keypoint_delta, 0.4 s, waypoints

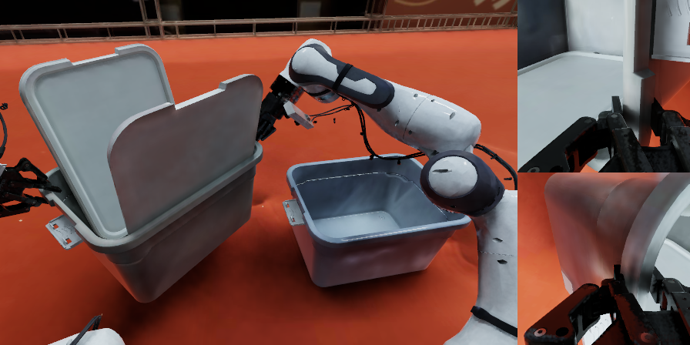R -37 460 766, -60 75 -27, -51 -62 -60, 28. L -490 458 529, 45 72 53, -46 69 -56, 28. Camera 885, 0 59 80, 100 0 0

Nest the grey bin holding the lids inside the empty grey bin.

R611374481478482505504517542 L559375574529479500507517465
